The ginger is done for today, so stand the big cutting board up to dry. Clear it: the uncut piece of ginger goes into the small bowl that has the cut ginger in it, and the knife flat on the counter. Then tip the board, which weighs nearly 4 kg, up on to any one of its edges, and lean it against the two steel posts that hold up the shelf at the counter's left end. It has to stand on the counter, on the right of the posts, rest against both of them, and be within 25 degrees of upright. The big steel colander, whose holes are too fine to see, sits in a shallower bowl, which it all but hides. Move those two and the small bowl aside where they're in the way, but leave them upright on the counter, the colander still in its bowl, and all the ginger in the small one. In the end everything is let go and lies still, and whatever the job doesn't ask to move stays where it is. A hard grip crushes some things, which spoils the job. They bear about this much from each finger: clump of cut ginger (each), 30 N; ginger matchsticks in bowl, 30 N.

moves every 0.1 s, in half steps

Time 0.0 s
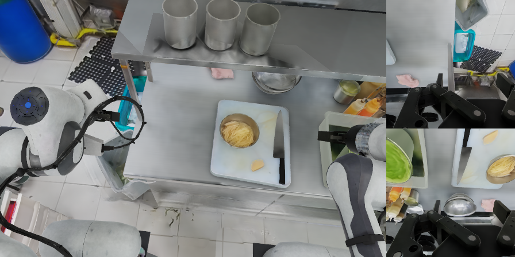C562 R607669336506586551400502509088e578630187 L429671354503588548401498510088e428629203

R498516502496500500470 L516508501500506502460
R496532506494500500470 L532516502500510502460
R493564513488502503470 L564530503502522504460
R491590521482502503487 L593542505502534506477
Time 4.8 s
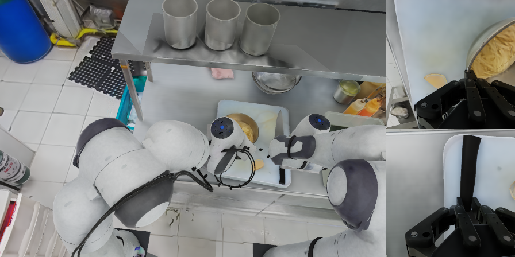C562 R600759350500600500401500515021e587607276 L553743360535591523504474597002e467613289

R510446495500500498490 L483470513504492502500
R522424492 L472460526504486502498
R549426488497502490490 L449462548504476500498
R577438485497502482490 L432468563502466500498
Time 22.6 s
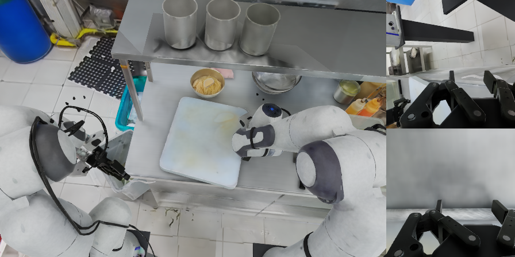C562 R560769366493600501474499403084e579616294 L436749327565566463436574520054e420606286

R376490477502508500500 L503508510508504495500
R376490477502508500500 L503508512510502495500
R376490479502508500500 L503508512510502495500
R376490479502508500500 L503508512510502495500
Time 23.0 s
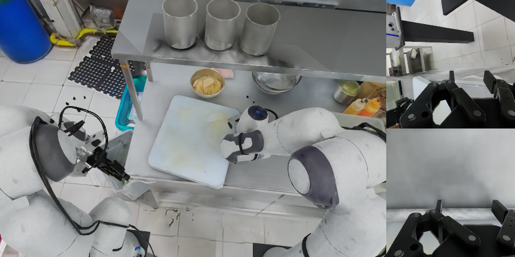C562 R548769363493600501470499405084e574616293 L436749326565566462436574521054e419606287

R378492483502508500500 L503508512508502495500
R383492486502508498500 L503508512506500498500
R500500500500500500500 L500500500500500500500
R500500500 L500500500
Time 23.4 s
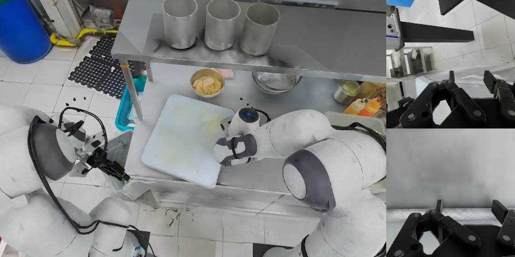C562 R542769361493600500468498405084e571616292 L435750326565567463437574524054e419607287

R506500504
hold
hold
hold
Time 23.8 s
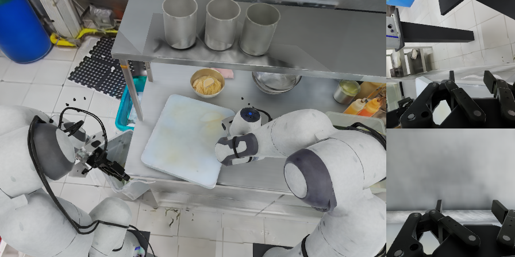C562 R543769362493600501468498405084e572616293 L435750326565566463437574524054e419607287

R498500498
hold
hold
hold
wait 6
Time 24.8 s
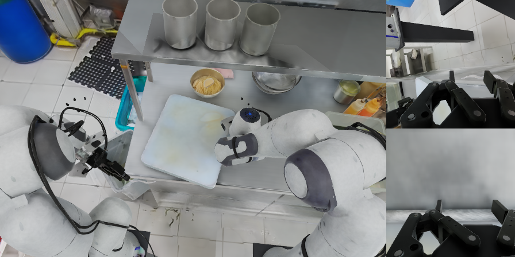C562 R542769361493600501468498405084e572616293 L435750326565567463437574523054e419607287

hold
hold
hold
hold
hold
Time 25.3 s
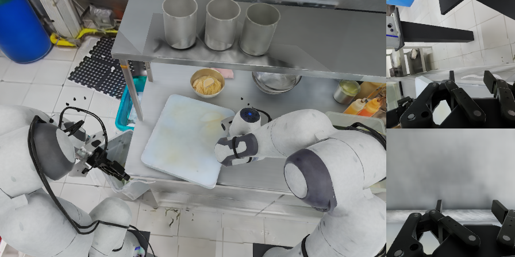C562 R542769361493600501468498405084e572616293 L435750327565567463437574523054e419607287

R509496513
R518494525500498498500
R532488550500494496500
R543484569500490494500
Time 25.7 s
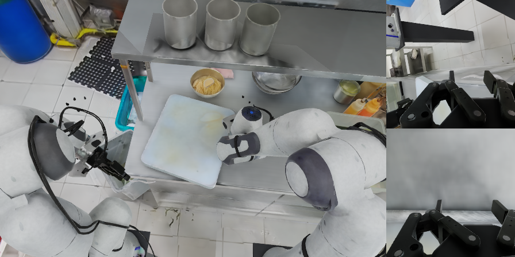C562 R545768365493600502470500405084e573616293 L436750327565566463437574523054e419607287

R557484594497482492500
R564488614497476492500
R566500634496466494500
R565512648496458496500
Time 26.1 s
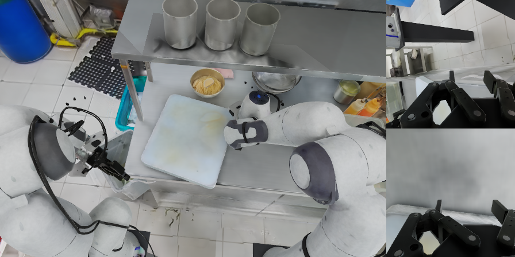C562 R555762380496600503484502401084e577618296 L436750327565566463437574523054e419607287

R563524656494454498500
R559530660494452498500
R531532648494448498500
R501530634494442500500
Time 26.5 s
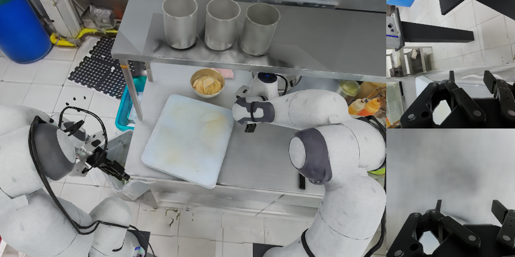C562 R565763401497600502510502401084e581626306 L435749327565567463437574523054e419607287

R468528609494440500500
R446524588494442500500
R438522561494452500500
R441522540494464500500
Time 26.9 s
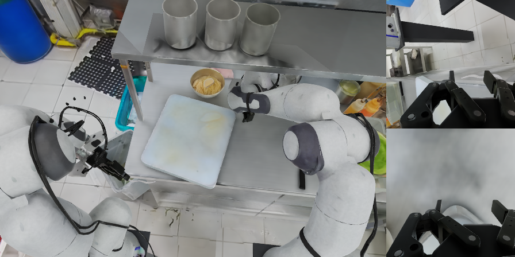C562 R559764412497600501538502407084e581635314 L435749327565567463437574523054e419607287

R447522516494478500500
R454520501494488498500
R459520491494494498500
R463516487494498498500
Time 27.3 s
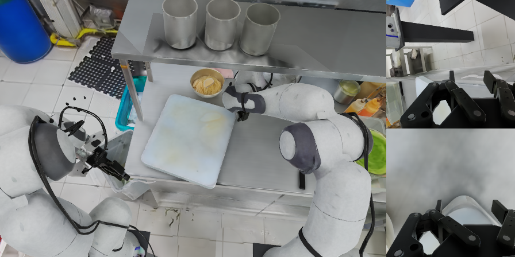C562 R553765413496600500544502410084e580637315 L435749327565567463437574523054e419607287

R467516482
R470516478
R470516474496502496500
R468516470496504496500
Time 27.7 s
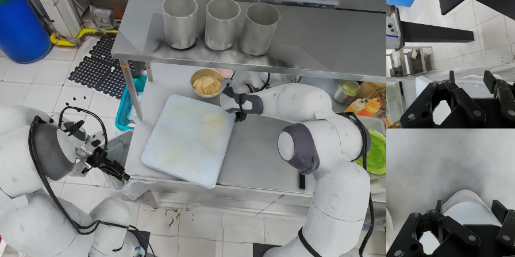C562 R551765412496600500546502411084e579637315 L435749327565567463437574523054e419607287

R459516461496504498500
R450514449494504498500
R445514438494504498500
R437514428492506499500
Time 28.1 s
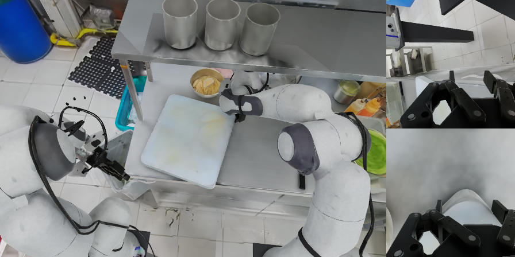C562 R550765412497600502545503411084e579636315 L435749327565567463437574523054e419607287

R430514421492506499500
R428512415492506499500
R428512415492506501500
R430512415492506501500
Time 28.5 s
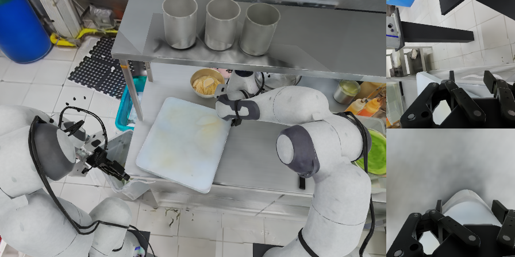C562 R545766406497600502543503410084e577634313 L435749327565567463437574523054e419607287

R432510415492508501500
R434510416492508501500
R500500500500500500500
R500500500
